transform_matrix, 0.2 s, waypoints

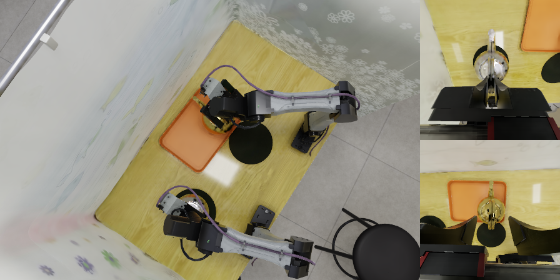R 343 -89 193, 62 -8 -78, -11 -99 1, 81. L 256 283 171, 48 -6 -87, -12 -99 1, 13. Camera 239 169 1315, 7 -13 -99, -87 -49 0
right matrix: 0.773 -0.110 0.625 0.343 -0.077 -0.994 -0.079 -0.089 0.630 0.013 -0.777 0.193; gripper: 0.081
left matrix: 0.868 -0.116 0.482 0.256 -0.099 -0.993 -0.062 0.283 0.486 0.006 -0.874 0.171; gripper: 0.013

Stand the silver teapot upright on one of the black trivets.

right matrix: 0.775 -0.119 0.620 0.341 -0.089 -0.993 -0.079 -0.087 0.625 0.006 -0.780 0.180; gripper: 0.064
left matrix: 0.872 -0.113 0.477 0.256 -0.097 -0.994 -0.060 0.284 0.481 0.006 -0.877 0.151; gripper: 0.000
